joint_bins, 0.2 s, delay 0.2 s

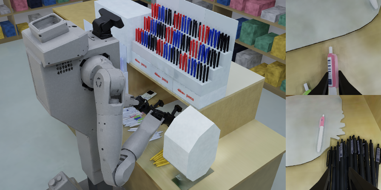R joints 18 -23 18 120 -38 -35 -39, 466 -194 95, 80 -7 -60, -9 -100 -1, 27. L joints 3 25 -49 -109 51 42 -44, 448 -22 31, 61 -22 -76, -35 -94 0, 14. Camera -575 -1241 1306, 49 66 -56, 81 -59 0

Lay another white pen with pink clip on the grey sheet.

141 123 124 132 134 141 135 78 128 129 128 127 128 128 129 19
